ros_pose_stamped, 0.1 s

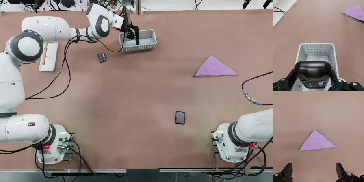R 538 -532 454, -10 -3 -99, -3 -100 3, 88. L 664 24 137, 10 -72 -69, -99 -14 0, 70. Camera -98 28 1036, 35 0 -94, -1 -100 0
right_pose: {position: {x: 0.5377, y: -0.5319, z: 0.4538}, orientation: {x: 0.998, y: -0.018, z: -0.052, w: 0.016}}
right_gripper: {position: 0.0880}
left_pose: {position: {x: 0.6638, y: 0.0244, z: 0.1370}, orientation: {x: 0.694, y: -0.603, z: 0.299, w: 0.258}}
left_gripper: {position: 0.0698}

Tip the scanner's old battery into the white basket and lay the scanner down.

left_pose: {position: {x: 0.6649, y: 0.0242, z: 0.1300}, orientation: {x: 0.671, y: -0.593, z: 0.335, w: 0.293}}
left_gripper: {position: 0.0295}
